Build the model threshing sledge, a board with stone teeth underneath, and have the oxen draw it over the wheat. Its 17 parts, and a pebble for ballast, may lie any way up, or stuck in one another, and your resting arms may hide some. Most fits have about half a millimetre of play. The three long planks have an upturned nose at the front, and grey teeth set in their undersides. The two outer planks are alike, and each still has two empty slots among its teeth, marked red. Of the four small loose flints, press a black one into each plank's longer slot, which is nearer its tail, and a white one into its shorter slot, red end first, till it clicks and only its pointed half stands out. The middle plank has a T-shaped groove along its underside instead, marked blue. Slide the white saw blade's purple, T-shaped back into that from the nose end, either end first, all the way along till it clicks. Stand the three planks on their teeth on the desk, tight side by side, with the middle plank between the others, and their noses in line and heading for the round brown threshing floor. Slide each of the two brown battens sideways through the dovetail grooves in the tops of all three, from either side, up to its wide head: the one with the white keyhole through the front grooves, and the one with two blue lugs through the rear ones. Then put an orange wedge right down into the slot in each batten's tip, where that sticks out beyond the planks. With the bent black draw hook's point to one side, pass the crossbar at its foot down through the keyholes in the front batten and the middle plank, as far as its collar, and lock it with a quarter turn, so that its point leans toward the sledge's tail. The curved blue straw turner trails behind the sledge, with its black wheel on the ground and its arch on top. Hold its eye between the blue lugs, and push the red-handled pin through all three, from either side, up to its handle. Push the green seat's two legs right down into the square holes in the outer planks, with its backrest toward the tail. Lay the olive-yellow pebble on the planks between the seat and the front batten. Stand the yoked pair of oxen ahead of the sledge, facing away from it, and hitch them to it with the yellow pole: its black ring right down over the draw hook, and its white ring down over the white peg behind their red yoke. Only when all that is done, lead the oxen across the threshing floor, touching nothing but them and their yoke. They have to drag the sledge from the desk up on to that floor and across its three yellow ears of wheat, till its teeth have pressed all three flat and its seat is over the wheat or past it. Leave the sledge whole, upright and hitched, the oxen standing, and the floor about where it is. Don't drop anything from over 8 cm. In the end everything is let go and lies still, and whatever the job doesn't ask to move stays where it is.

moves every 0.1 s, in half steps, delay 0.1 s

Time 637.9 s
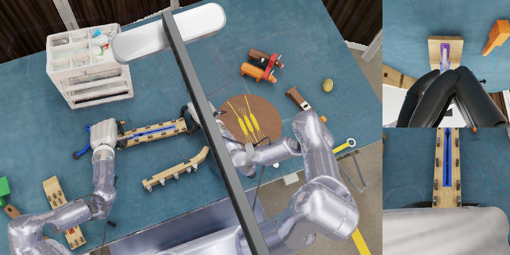C569 R496811372433571480471500596044e576730333 L449803359565573522469500595016e414720275

R504500506 L477488497
R506500507 L475488497
R506500507 L477488497
R507500505 L479488498
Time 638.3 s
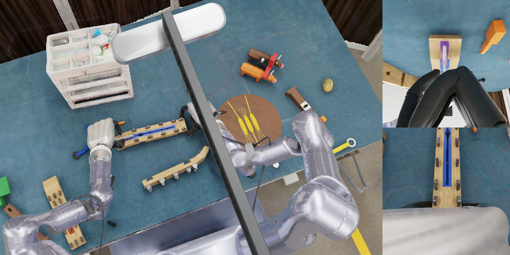C569 R496811372433571480471500596044e576730333 L447801358565573522469500595016e413718274

R507500505 L479488498
R504498506 L481490499
R504498506 L483494500
R506500507 L487498501
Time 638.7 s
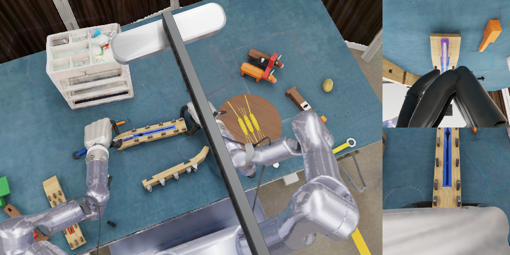C569 R496811372433571480471500596044e576730333 L445799358565573522469500595016e412717273

R506500507 L488498502
R506500507 L488498502
R506500507 L488498502
R506500507 L488498502
R504500506 L488498502
R503500503 L491498501
R503500503 L496500500
